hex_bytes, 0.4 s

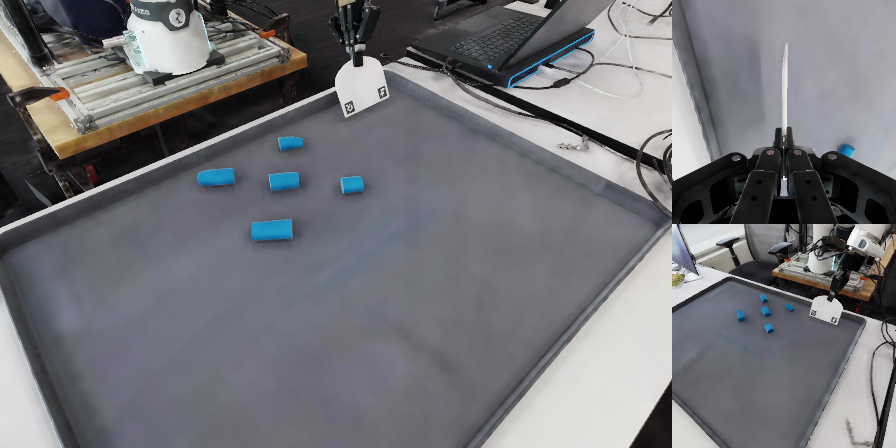R 41 368 792, 11 88 -46, 58 -44 -69, 3. Camera 478, 1 71 70, 100 -1 0

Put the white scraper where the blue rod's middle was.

8028027FD800800800FFD
